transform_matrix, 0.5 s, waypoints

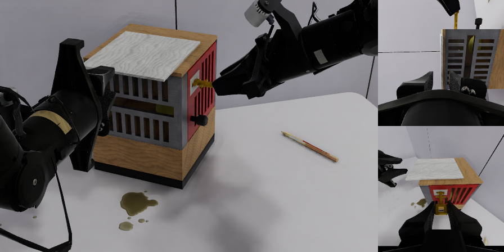R 429 -172 166, 57 66 -50, 75 -66 -1, 27. L 411 0 196, 80 -60 -2, -1 1 -100, 26. Camera -233 103 509, 82 -27 -50, -32 -95 0
right matrix: 0.331 0.754 0.568 0.429 0.372 -0.657 0.656 -0.172 0.868 -0.006 -0.497 0.166; gripper: 0.027
left matrix: -0.601 -0.014 0.799 0.411 -0.800 0.011 -0.601 0.000 0.000 -1.000 -0.018 0.196; gripper: 0.026

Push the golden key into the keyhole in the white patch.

right matrix: 0.319 0.758 0.568 0.438 0.374 -0.652 0.660 -0.161 0.871 0.002 -0.492 0.166; gripper: 0.023
left matrix: -0.601 -0.016 0.799 0.411 -0.800 0.008 -0.601 0.000 0.003 -1.000 -0.018 0.196
